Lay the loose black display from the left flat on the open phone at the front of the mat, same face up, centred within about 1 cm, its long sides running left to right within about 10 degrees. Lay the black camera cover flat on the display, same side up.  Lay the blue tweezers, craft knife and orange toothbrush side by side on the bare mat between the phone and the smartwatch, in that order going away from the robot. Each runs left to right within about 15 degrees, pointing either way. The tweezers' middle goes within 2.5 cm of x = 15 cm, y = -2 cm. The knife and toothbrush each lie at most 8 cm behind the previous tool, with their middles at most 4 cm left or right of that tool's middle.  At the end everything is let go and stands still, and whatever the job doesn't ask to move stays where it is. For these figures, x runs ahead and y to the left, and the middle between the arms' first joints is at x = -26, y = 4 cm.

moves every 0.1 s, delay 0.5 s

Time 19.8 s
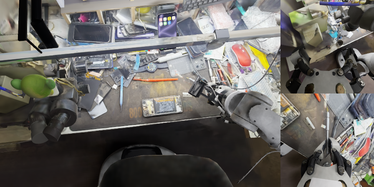C576 R564700304479585548546466582007e633644219 L387644262525560576595500470120e396634144

R471501504499489500494
R467501505500487499493
R470501504500489500493
R471501504500489500494
R467501505500487500493
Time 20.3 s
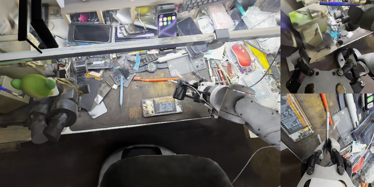C576 R548700306468585542526465590007e628651230 L387644262525560576595500470120e396634144

R472501504500489501493
R476505504500492501494
R475509504500492500493
R479514501499494500494
R488517501
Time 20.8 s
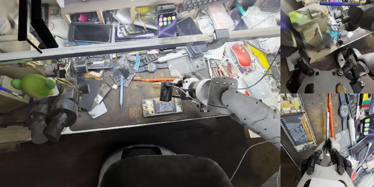C576 R534700308461585535509466593007e622655240 L387644262525560576595500470120e396634144

R495516500
R497513498
R499507498500500500514
R499504498499500500512
R499502499499500500508
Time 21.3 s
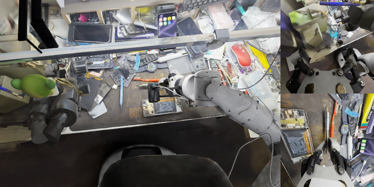C576 R521704309455585529494465593007e614659248 L387644262525560576595500470120e396634144

R500502499
R500502499
R500502499
R501498498
R503495497
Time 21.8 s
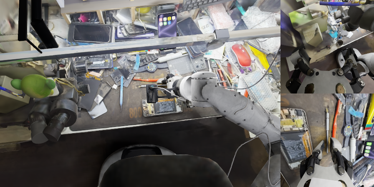C576 R520707309455585528494466594018e613661248 L387644262525560576595500470120e396634144

R505487498
R505480498
R503481500
R501487501
R501493501
R500497501
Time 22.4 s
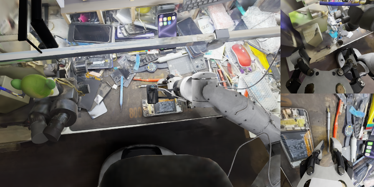C576 R521706308455585527494467594018e614660248 L387644262525560576595500470120e396634144

hold
hold
R498499500501498499505
R496499500502496498505
R490499499503491496500
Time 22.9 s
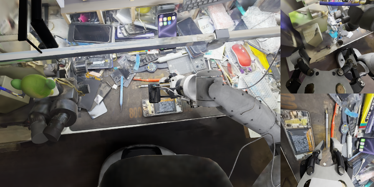C576 R522700308455585528494466594018e615658249 L387644262525560576595500470120e396634144

R485500498503487494500
R481500498503485493500
R480500498504484493500
R480499498505484493500
R480499497504484492500e484483520
R480500497504483492500e483479520
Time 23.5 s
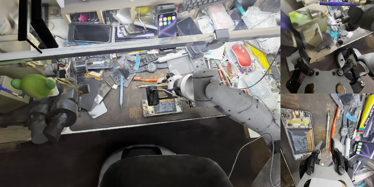C576 R519700307457586526483464592022e613657251 L387644262525560576595500470120e396634144

R481499499505483492500
R481499499505484492500
R479499498504483492500
R480499498504483492500e480443519
R485498501506484491500
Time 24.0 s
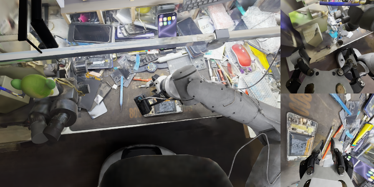C576 R510700305461590520455462581022e605655259 L387644262525560576595500470120e396634144

R485499501506484491500
R483500499505483491500e466450508
R483499500506483491500e463454505
R484498502506483491500
R484499501505485491500
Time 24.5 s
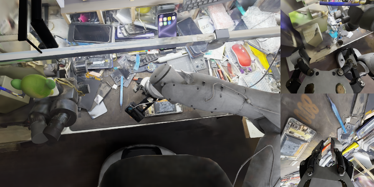C576 R499700303467593515428465559022e594640268 L387644262525560576595500470120e396634144

R486500500504487493500e469476499
R489499500504490495500
R492499501503492495500
R492500499502493496500e480484495
R493500500502495497500e481480493
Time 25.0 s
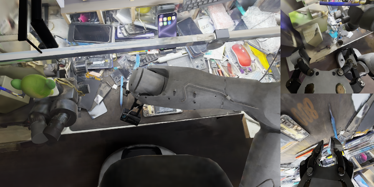C576 R490700301476596515409472530022e578618272 L387644262525560576595500470120e396634144

R497499502502495497500
R496499502502495498500
R497500501e486484493
R496500500501497499500e482480490
R499499502502496496500
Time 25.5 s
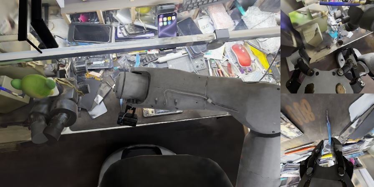C576 R483700300481597516403479512022e566610271 L387644262525560576595500470120e396634144

R498499502501498498500
Re491491494
Re493492495
R502500502
hold
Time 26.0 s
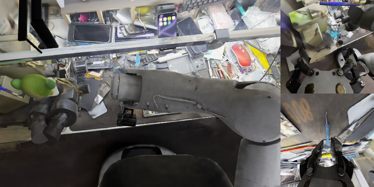C576 R481700300484597517402483503022e558602267 L387644262525560576595500470120e396634144

hold
hold
hold
R500505501
R500509503
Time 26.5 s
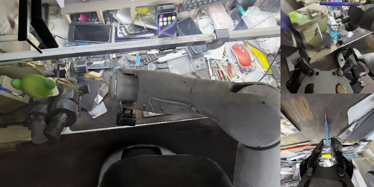C576 R481700300484597517401484502022e555600266 L387644262525560576595500470120e396634144

R499516504e485500498
R497521504e481501498
R500516504
R500511502
R500505500500500500478
R500502499500499499478
R500501500500499499490
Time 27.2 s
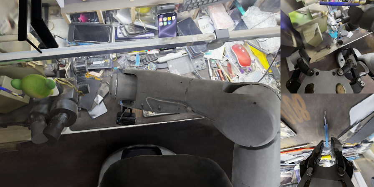C576 R480705302484597517401483502022e553601266 L387644262525560576595500470120e396634144

R500501500500500500491
R500501500500500500491
R501501499500500500491
R501497499
R501494499
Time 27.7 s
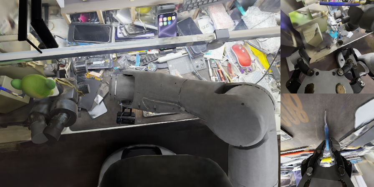C576 R480708302485597517401484502009e550602266 L387644262525560576595500470120e396634144

R500485500e497486492
R498478500e497482489
R500481502
R500487501
R499493500
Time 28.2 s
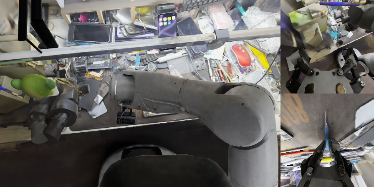C576 R480708302485597517401484502009e550601266 L387644262525560576595500470120e396634144

R499497501
R499498500
hold
hold
hold
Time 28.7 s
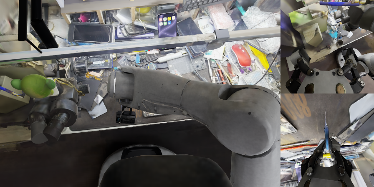C576 R480701302485597517401484502009e550596263 L387644262525560576595500470120e396634144

hold
R501500500500502500491
R503500500500504500491
R507500500500509500491
R510500500500513500491
R512500500500515500491e497491493
R514500500500517500491e495489491
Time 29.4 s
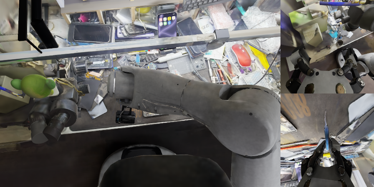C576 R480701302485597517401484502009e550596262 L387644262525560576595500470120e396634144

R516500502501517499491
R516501501501517499491
R515501501501517499491
R515501501500517499491
R515500501500518499491
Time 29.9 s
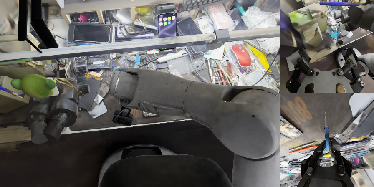C576 R484701302488597520404484524009e550594261 L387644262525560576595500470120e396634144

R516500501501518499491
R516501501501517500491e504499500
R516501501500517500491e507501503
R514501499499518500491
R514501499500518500491
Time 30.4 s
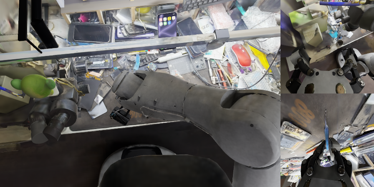C576 R491701302495597522415484551009e549591258 L387644262525560576595500470120e396634144

R515501501501517499491
R516501501500517499491e507503504
R516501501500518499491e510505506
R513501499500518501491
R513502500500517500491
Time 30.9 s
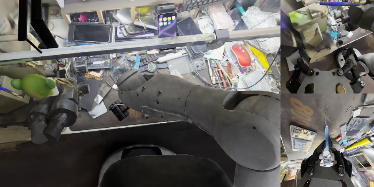C576 R499701302503597522440484578009e550589258 L387644262525560576595500470120e396634144

R516502500500518499491
R516504502500517500491
R516507501500514500491e510506507
R514512501500508500491e509509509
R509518498499503500491
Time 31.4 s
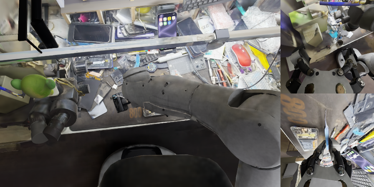C576 R507701303511597520469484594009e552590258 L387644262525560576595500470120e396634144

R506516498
R503512499
R501506500500500500514
R501503500500500500511
R501501500500500500508
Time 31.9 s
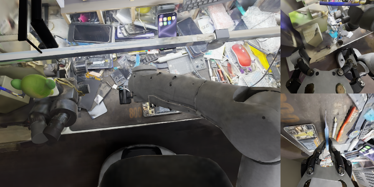C576 R514704303515597517491484598009e554592260 L387644262525560576595500470120e396634144

hold
hold
hold
R500497500
R499494499
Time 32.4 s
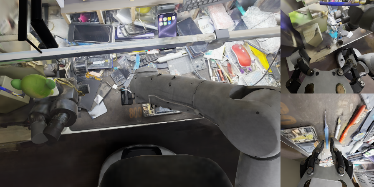C576 R515708303515597517491484598019e554593262 L387644262525560576595500470120e396634144

R498485498
R497479498
R497481500
R498487500
R499493500e505499500
R499497500e504501501
hold
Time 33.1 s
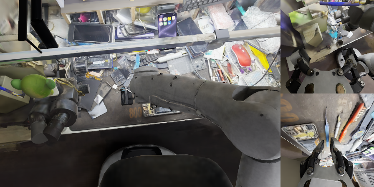C576 R515706302516597516491485598020e555592261 L387644262525560576595500470120e396634144

hold
hold
R497499501501498501500
R495499502502496502500
R489498503503492504500
